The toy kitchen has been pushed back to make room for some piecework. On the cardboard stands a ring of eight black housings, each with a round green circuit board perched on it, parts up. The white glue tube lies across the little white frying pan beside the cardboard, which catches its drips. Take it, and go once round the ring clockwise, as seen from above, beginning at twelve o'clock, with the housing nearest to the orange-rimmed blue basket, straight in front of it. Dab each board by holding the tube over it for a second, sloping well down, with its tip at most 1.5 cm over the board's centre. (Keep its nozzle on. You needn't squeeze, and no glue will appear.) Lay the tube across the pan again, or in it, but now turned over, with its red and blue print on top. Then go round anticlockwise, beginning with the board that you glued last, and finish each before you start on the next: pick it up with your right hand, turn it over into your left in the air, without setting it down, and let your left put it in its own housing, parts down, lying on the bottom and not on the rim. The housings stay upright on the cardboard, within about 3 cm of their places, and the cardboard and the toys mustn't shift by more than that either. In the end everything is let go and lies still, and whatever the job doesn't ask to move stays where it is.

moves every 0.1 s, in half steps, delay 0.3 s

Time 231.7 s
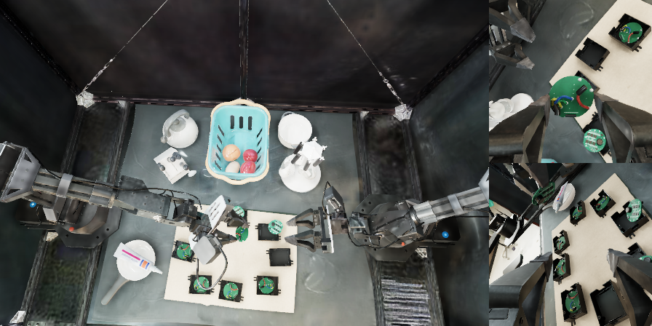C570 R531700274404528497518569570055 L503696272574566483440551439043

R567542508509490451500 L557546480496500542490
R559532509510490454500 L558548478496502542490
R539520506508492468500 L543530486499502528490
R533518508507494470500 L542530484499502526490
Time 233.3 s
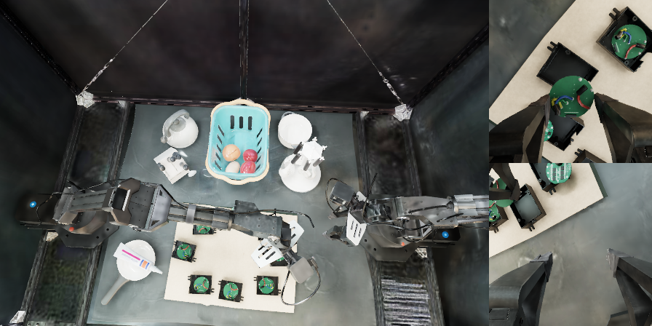C570 R561713280447584496544532584055 L527724262513597482421499439043

R508506501504498486500 L509490489500504500490
R509506504505498485500 L509492489499504502490
R506506501504498486500 L507488490
R503504499502498490500 L504484491
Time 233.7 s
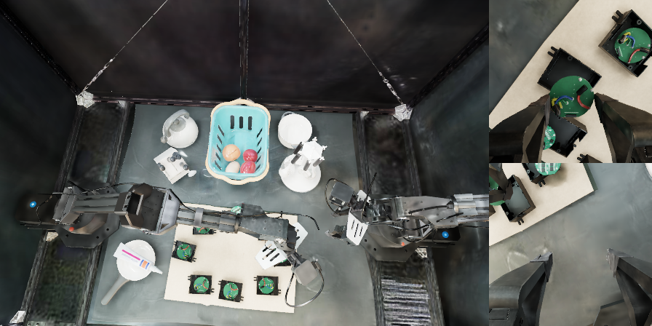C570 R564714281452588498545526586055 L529726261509598482421497439043

R499504497501500494500 L504482491
R499504497498500495500 L504482491
R497504497 L503482493
R499504497 L501484492
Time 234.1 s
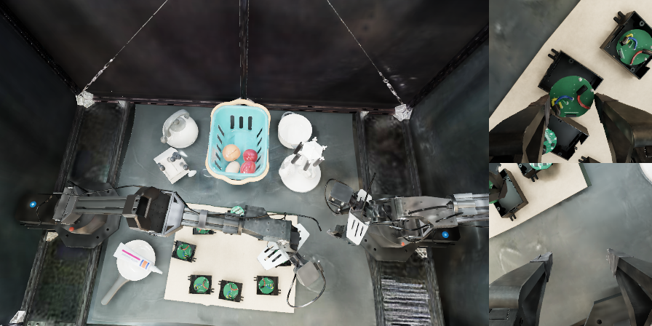C570 R565714282456590500545522587055 L529727261507598482420495440043

L502490496
L502492496
L501494498
hold
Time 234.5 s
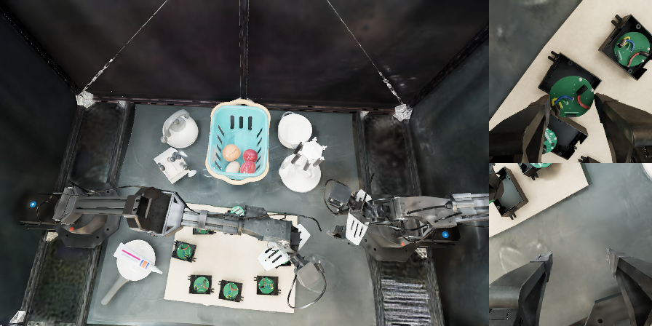C570 R565714281457590499545522587055 L530726260508598482420495440043

hold
L502496501
L502496501
hold
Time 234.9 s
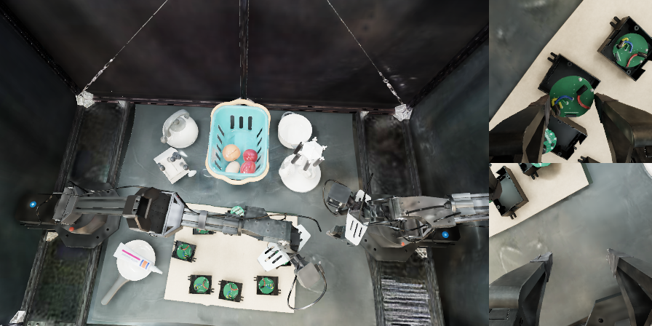C570 R565714281458591499545522587055 L530726259508598481420496440043

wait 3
L499510502500502500490
L500520500500504500490
L497532501499504502490
L494534499
L493536501498504504490
L494532504
L497526503
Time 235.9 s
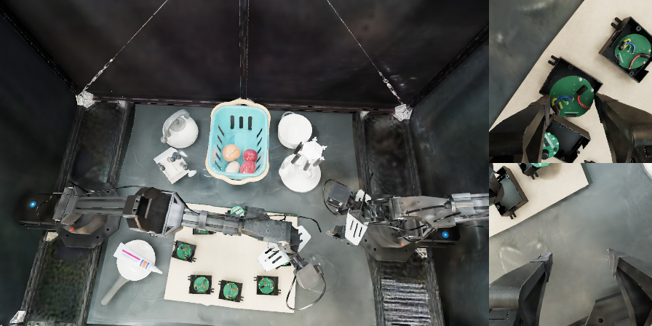C570 R565714281458591499545522587055 L530728259509598481418496443043

L497522507
L495528506
L494532508
L493532506
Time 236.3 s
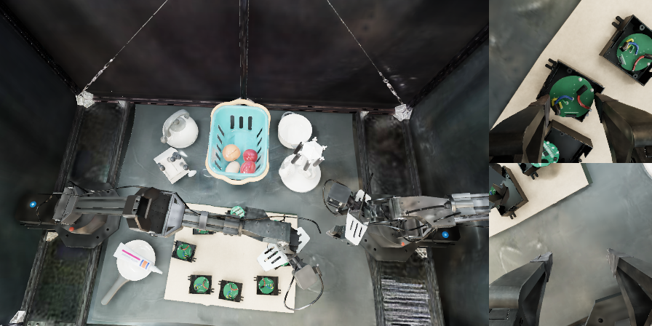C570 R565714281458591499545522587055 L530730259509598480417496444042

L493526506
L494524508
L493520506
L495520506
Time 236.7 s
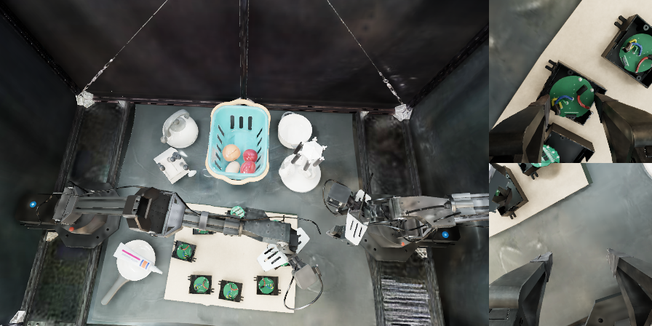C570 R565714281458591499545522587055 L530732259509598480417496444042

L493520506
L495518506
L493518506
L496514505
L498508504
L499506502
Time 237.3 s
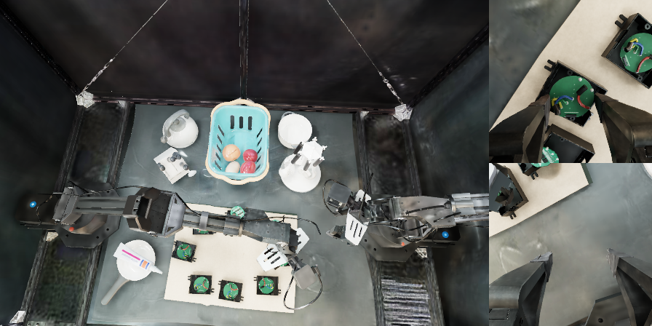C570 R565714281458591499545522587055 L530733259508598480417496444042

hold
hold
hold
hold
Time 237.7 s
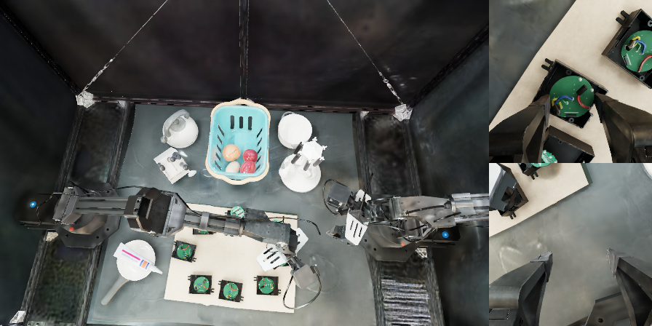C570 R565714281458591499545522587055 L530735259507598480417495444042

hold
hold
hold
L500500500
L501498503
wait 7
L501500498500502500514
L502500501500502500506
hold
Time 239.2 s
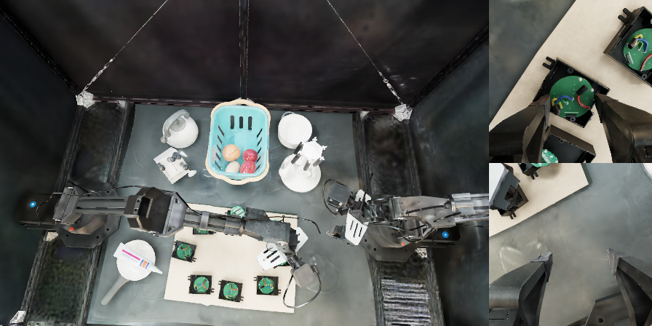C570 R565714281458591499545522587055 L530735259507598480417495444042

L503498499
L504496502
hold
hold
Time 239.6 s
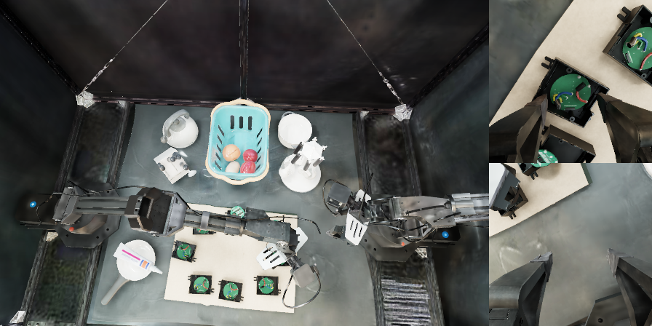C570 R565714281458591499545522587055 L529735259506598480417494445048

hold
hold
hold
hold
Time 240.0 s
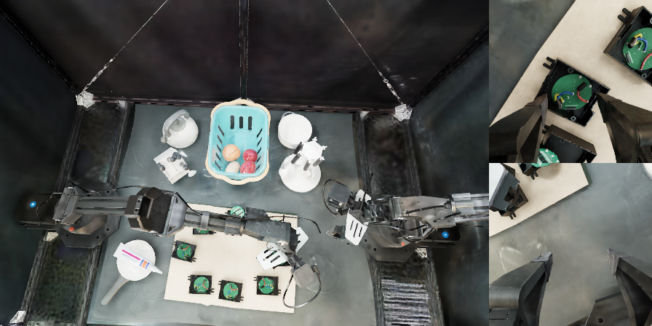C570 R565714281458591499545522587055 L530735259507598480417495445048

hold
L498490499
L497478501
L493460501499498497510
L490442502501498494510
L480432506499496487505
L467436509499496482500
L453438516500494476500
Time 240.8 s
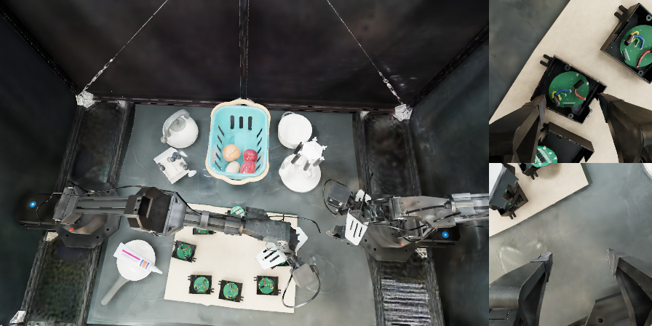C570 R565714281458591499545522587055 L529733260506598480417494445054

L439442519501496472500
L457458514501498478500
R489502500500500496500 L454460515502500477500
R478502499501500492500 L442460518503500473500
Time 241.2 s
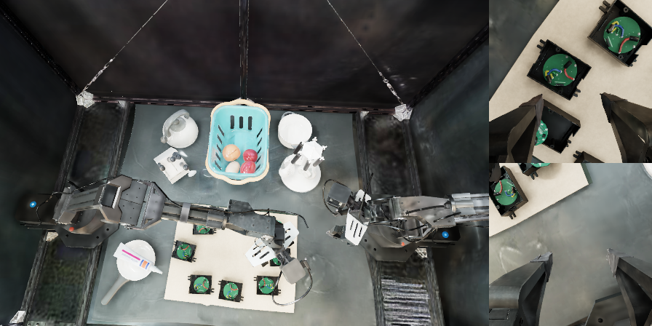C570 R565714281458591499545522587055 L523725262517597480418502442057

R474498499501500494500 L444456519503500473500
R454502499501500487500 L441456520502500470500
R433504498500500480500 L435458519503502469500
R430506499500500480500 L438464516504502471500
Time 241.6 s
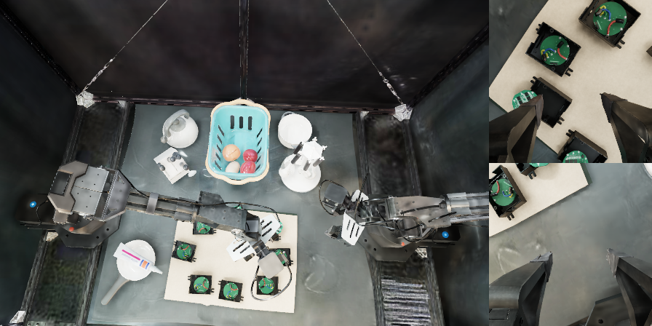C570 R563715281461592499546520587055 L515718265531593481420515442057

R426506500500500480500 L443468514503502473500
R423506501501500478500 L443474514504502476500
R419508501502502477500 L443474514505502474500
R443504501502502486500 L457484507504502482500
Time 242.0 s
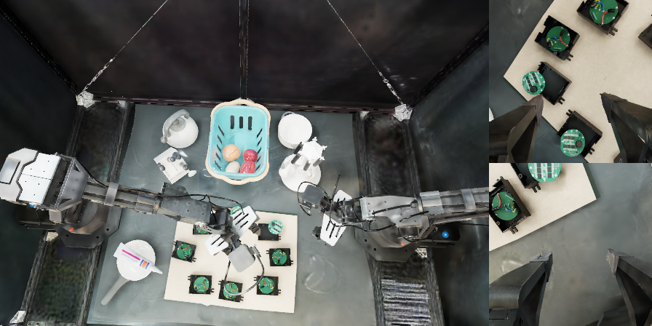C570 R553717281472596500548514587055 L506710269548586483424530442057

R443506501503500484500 L458484505503504479500
R432506500502502481500 L451484507504504476500
R428506499501502478500 L449482510505504474500
R439502499501502483500 L445482510507504470500
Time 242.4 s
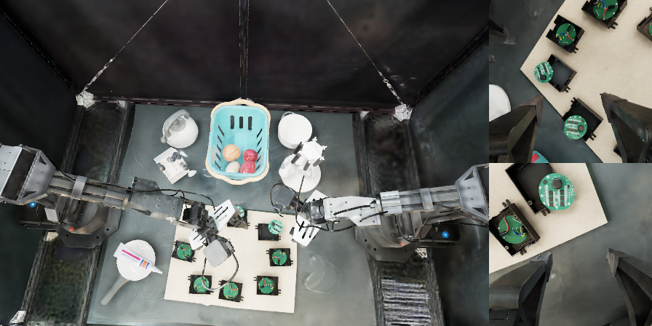C570 R542719281486599500549507587055 L499705272560578484429543444057

R453500501501500487500 L445482510506504468500
R467496501 L456490506504504476500
R482492501 L463494505505502478500
R491488500 L465498504505502478500
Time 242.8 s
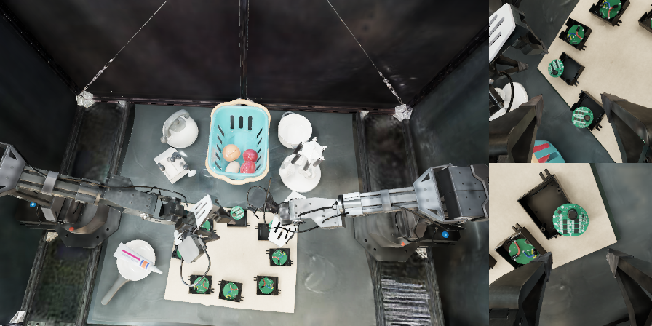C570 R531722281499600501549499587055 L491699275573566486438557447057

R495488502 L468502503505502480500
R496488500 L473506501504502486500
R496488500 L477510498504502486500
R496488500 L479510497504502486500
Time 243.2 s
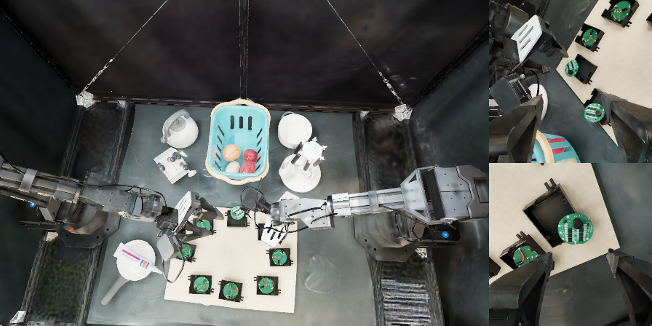C570 R529723281502600501549498587055 L486694277583553487448569450057

R496488500 L479510497504502486500
R496490500 L480510500505502485500
R498490499 L484514497504502491500
R500494500 L486516496503504493500
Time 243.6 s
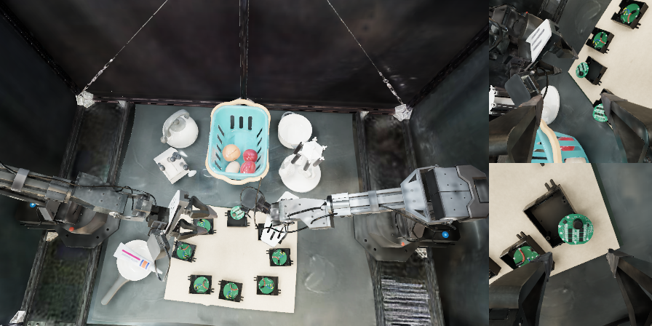C570 R528723281502600501549498587055 L483692278589544488456576452057

R498496499 L487516494503502493500
L489518495
L491520496
L491522496
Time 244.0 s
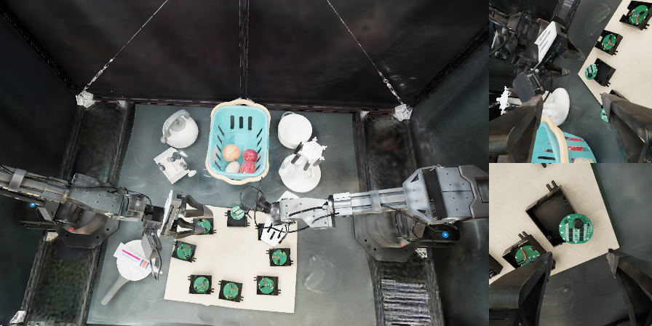C570 R528722281500600501549499587055 L482691278593536488463581454057

L492522494
L492522494499502506500
L492522494500502504500
L495518496
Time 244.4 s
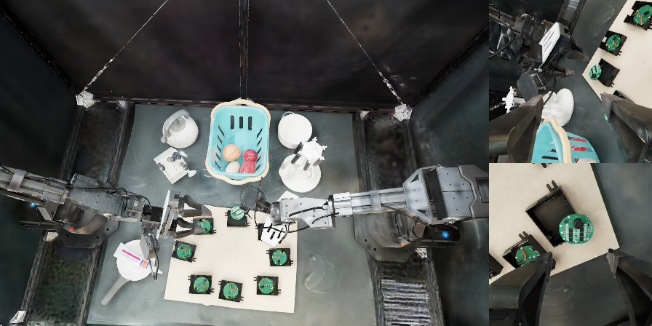C570 R528721281500600501549499587055 L481690279594533489465582454057

L497512497
L499508497
L499506497
L500504500
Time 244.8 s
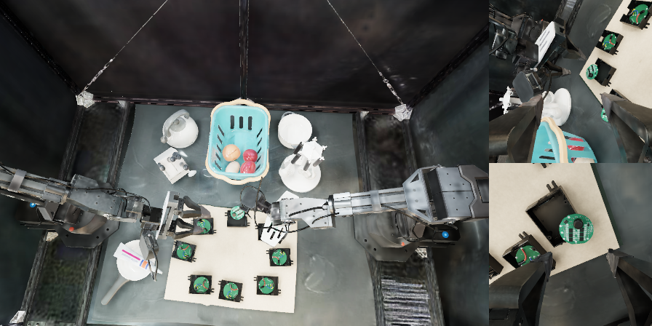C570 R528721281500600501550499587055 L480692278593534488464582455057

hold
hold
hold
R500510500
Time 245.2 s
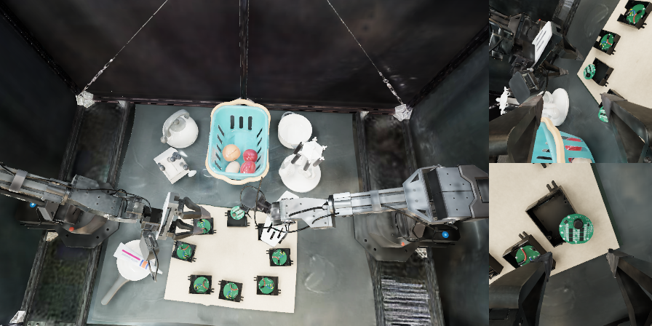C570 R528721281500600501550499587055 L480693278593535488464581455057

R500520500
R500536500
R506550501
R511552500501502494500
R513548501501502494500
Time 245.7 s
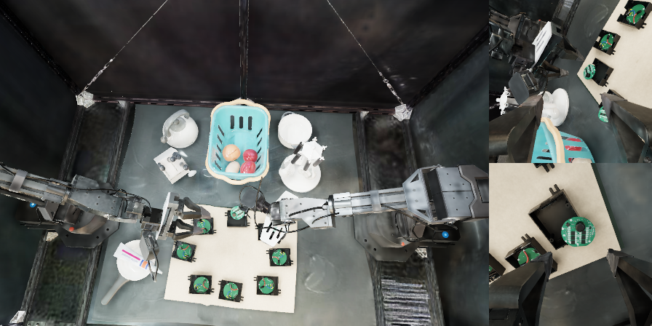C570 R527722281498600501549500587055 L480693278593535488463581455057

R515544500501500494500
R515538500
R513534501
R513534501
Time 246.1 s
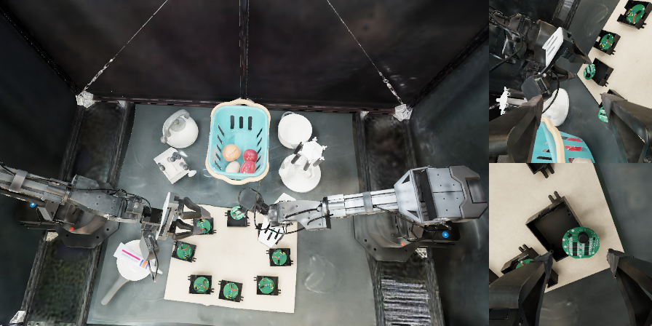C570 R526728281498600501550500586055 L480693278593535488463581455057

R513528499
R515528500501500494500
R515530500501500494500
R515526500
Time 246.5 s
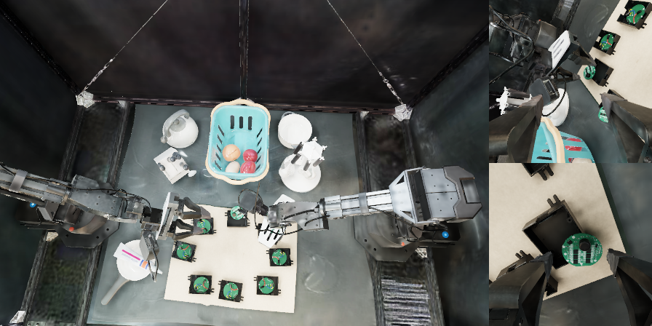C570 R526731281498600501550500587055 L480693278593535488463581455057

R515520500
R515518500
R515516500
R511512500
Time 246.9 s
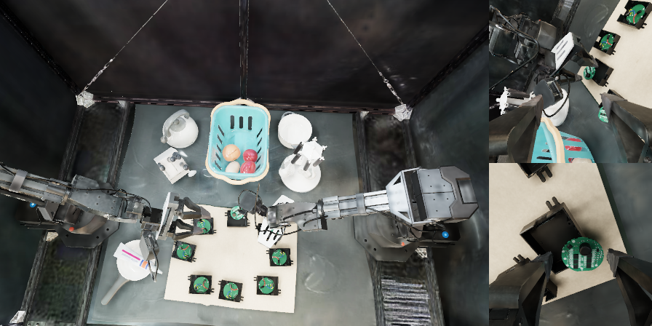C570 R526733281498600502550500587055 L480693278593535488464581455057

R507506499
R504504500
hold
hold
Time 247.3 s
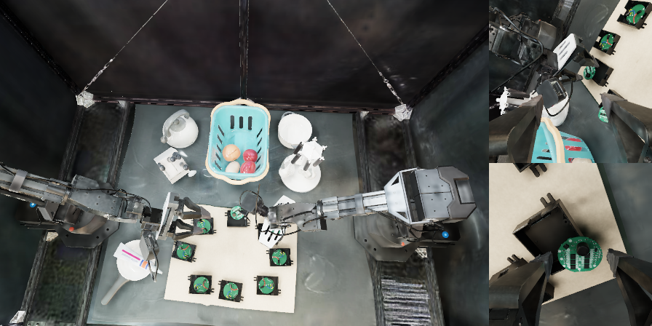C570 R528735281500600502550498587055 L480693278593535488464581455057

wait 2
R500500500498500499477
R500500500500500500477
R499500502500500500487
R499498502500500500491
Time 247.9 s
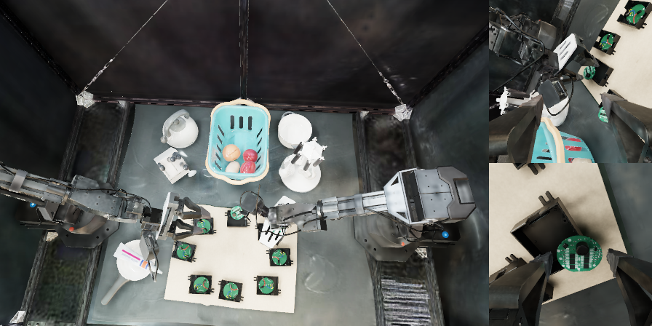C570 R528735281501600502550498587050 L480693278593535488463581455057

R500500500500500500491
R499500502500500500491
R500490500
R500480500
R494456499498500504490
R485432500499500508490
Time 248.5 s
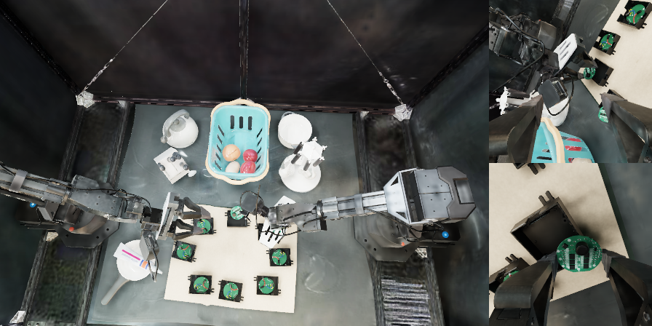C570 R528735281501600502550498587043 L480693278593535488463581455057

R465416495495502520490
R453412492492502527490
R442414492490502537490
R436416491488502543490
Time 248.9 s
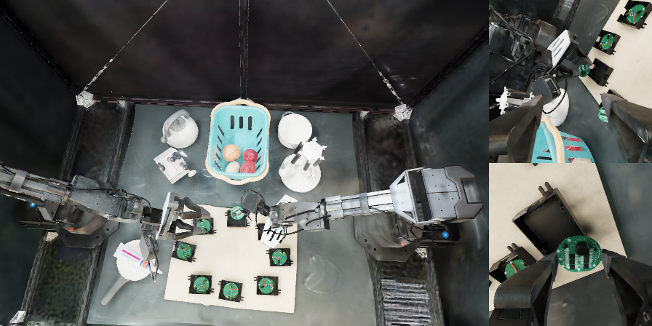C570 R529730281501600501550498587043 L480693278593535488463581455057

R449438497492502533490
R448440499491502535490
R445436495491502540490
R441428495490504548490
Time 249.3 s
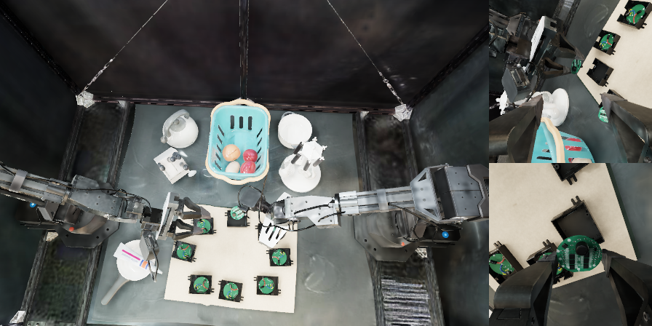C570 R521718278484599495549512586043 L480693278593535488463581455057

R445430495491504549490
R451438498492504547490
R455442497494504548490
R457444498496506549490
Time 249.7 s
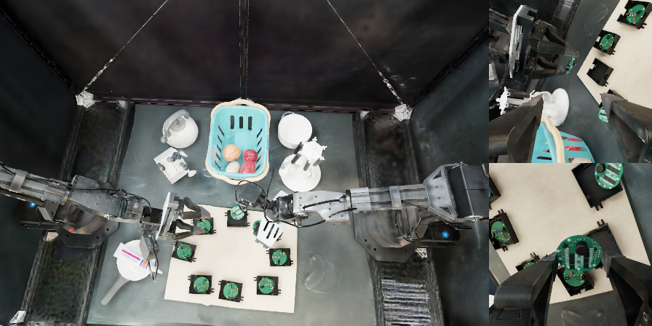C570 R513709277462592490545528585043 L480693278593535488463581455057

R461448500497508547490
R463450499498508548490
R467454496501508547490
R472456494501508547490
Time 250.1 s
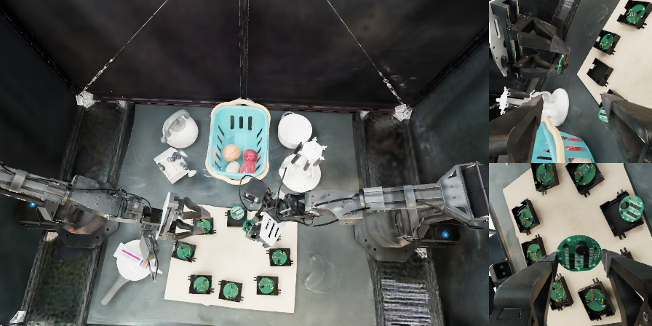C570 R505700276439578488538542582043 L480693278593535488463581455057

R475460493501508547490
R477462496503510547490 L504498500500500496500
R480466495504510545490 L511494500498500490500
R485470495505508544490 L520490500498498479500
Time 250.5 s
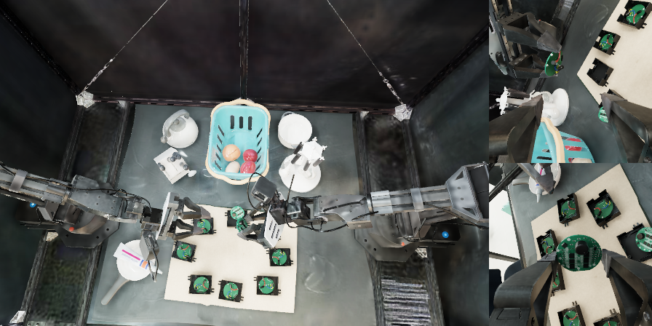C570 R500694276420559492530551581043 L480693278593535488463581455057

R487478499504508539490 L524488500499498473500
R492488499505506528490 L520488500498498475500
R495492498506506525490 L515490500498500479500
R495496498505506522490 L513490499498500479500
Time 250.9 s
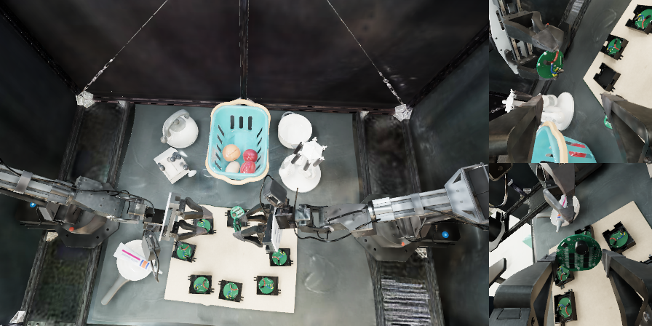C570 R497689275407536499521556580043 L483691278595527488470583453057

R496494498508508521490 L512490497498500479500
R496496498507508518490 L512490499497500481500
R498496499509510524490 L512492499497500483500
R499496502513512530490 L509492500497500483500
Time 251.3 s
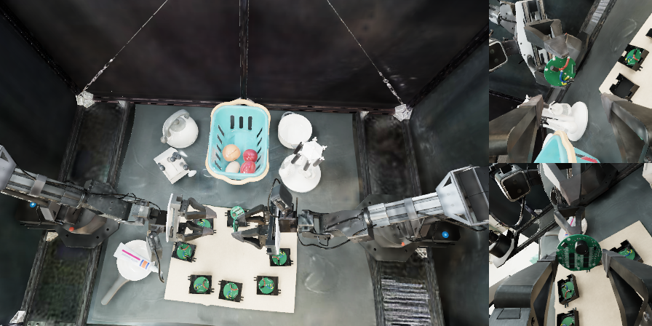C570 R496688275402522503516557581043 L486689277598514488482586452057

R500496500513510525490 L506494501499500488500
R502496501512508518490 L502494501
R502500501507504510490
hold
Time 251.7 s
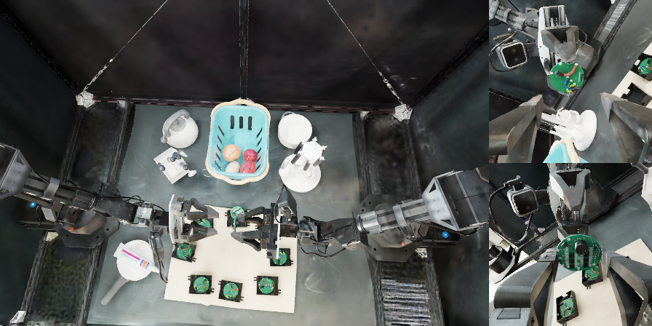C570 R495687275401507510513554583043 L489688277599504488491586451057

hold
hold
hold
hold
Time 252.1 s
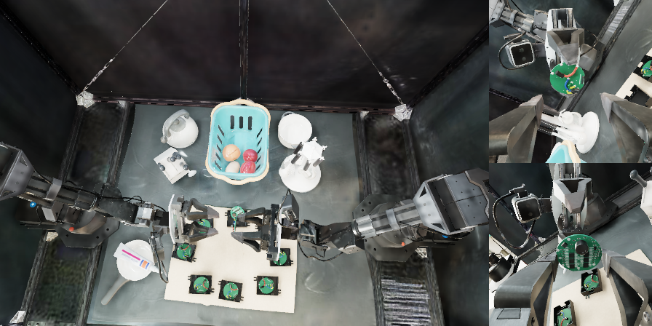C570 R495686276401501513512552584043 L489688277599502488492587451057

hold
hold
hold
L511502500
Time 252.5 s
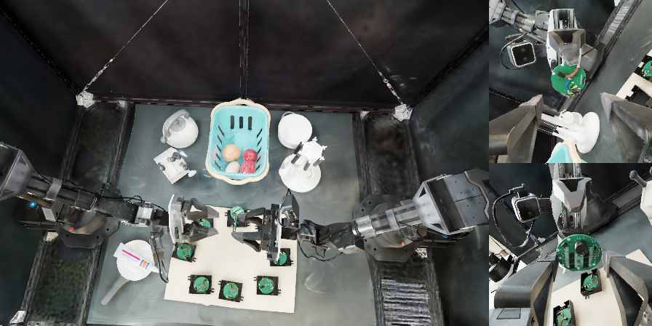C570 R496687276401501513512552585043 L489688277599502488492587451057

L525500498
L537498497499500502500
L539492496
L535492496
L530492496
L527492494
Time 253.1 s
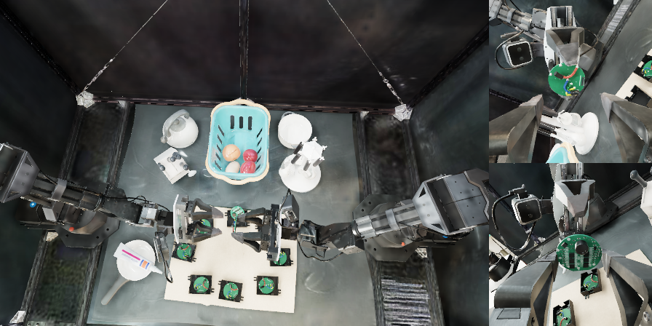C570 R496687275401501513512552585043 L492689277599503488491586451057

L521490496
L521492496499498497500
L522492495
L525490494
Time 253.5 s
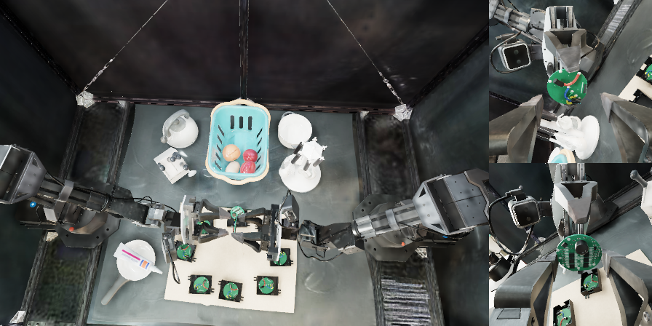C570 R496687275401501513511552585043 L496689276599504488491586450057

L518490495
L511490494
L509492495
L507490494
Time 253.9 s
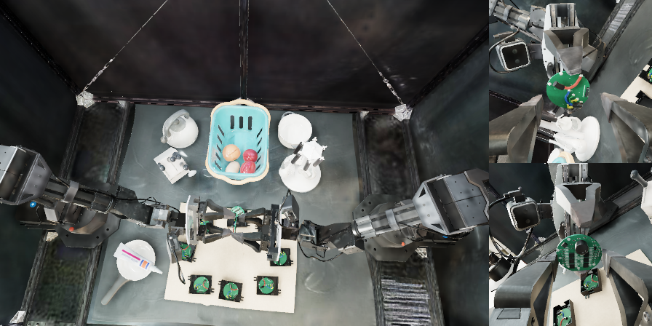C570 R496687275401501513511552585043 L498689277599504489491586450057

L508490497
L508490497
L506492496
L503496497
hold
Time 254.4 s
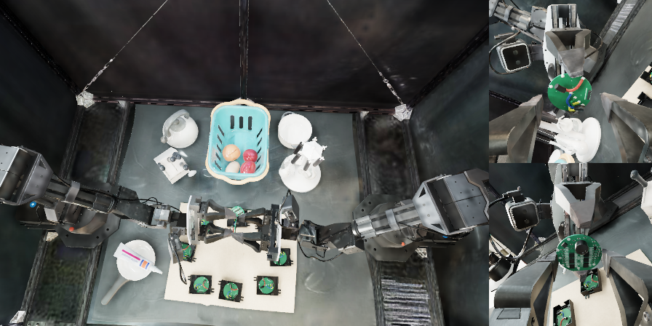C570 R496687275401501513511552585043 L499688277599503489492586450057

hold
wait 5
L498498499500500500475
L498500499500500500475
L500500500500500500486
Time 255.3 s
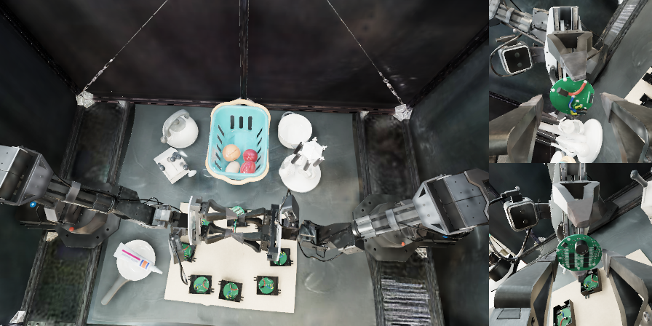C570 R496687275401501513511552585043 L500688276599503489492586450057

L500498500500500500492
L500498500500500500492
L500500500500500500492
hold
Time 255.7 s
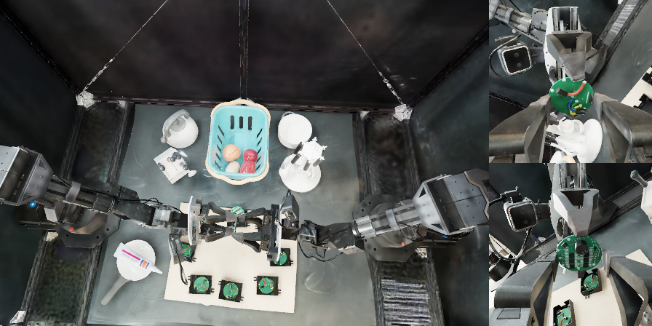C570 R496687275401501513511552585043 L500688276599503489492586450041

hold
R500498500500500500514
R500500500500500500513
R498500499500500500509
R500498500
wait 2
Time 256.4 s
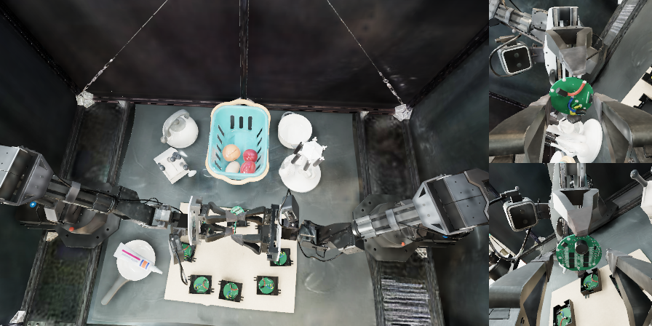C570 R496687275401501513511552585054 L500688276599503489492586450041

R512498503
R526500505
R549496513498498499500
R568494519
R558490528493490497500
R543488532488484492500
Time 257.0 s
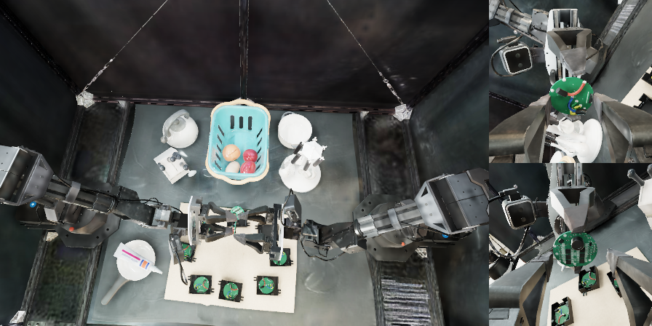C570 R498687276401501513512551585054 L500688276599503489492586450041

R520490544490484483500
R505490544494482473500
R498490548506488468500
R492482553517494466500
